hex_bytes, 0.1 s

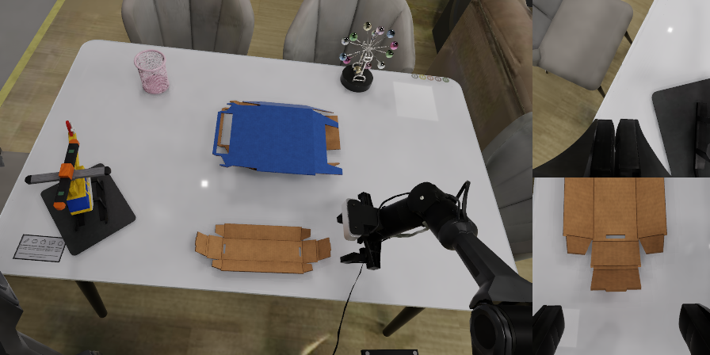R 238 724 282, -47 88 2, 2 -2 100, 75. L -516 636 350, -18 90 39, 93 3 36, 0. Camera 814, 8 86 51, 100 -9 0

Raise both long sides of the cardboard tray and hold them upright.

8008008008008008002AB7CF8847E97FB80C80CFFF
